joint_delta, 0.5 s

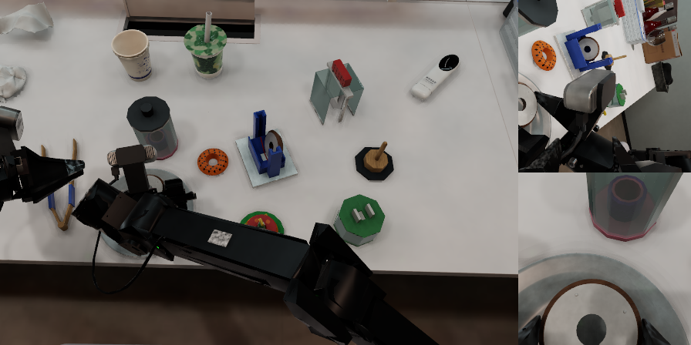R joints 67 141 118 -33 35 43, 329 192 52, 69 17 -70, 22 -97 -2, 63. L joints 25 86 60 -62 72 19, 299 266 187, 40 -86 -33, -16 -42 89, 34. Camera 8 -6 737, 47 -1 -88, 1 -100 2

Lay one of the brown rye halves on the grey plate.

R502519535453520533496 L500500500500500500499
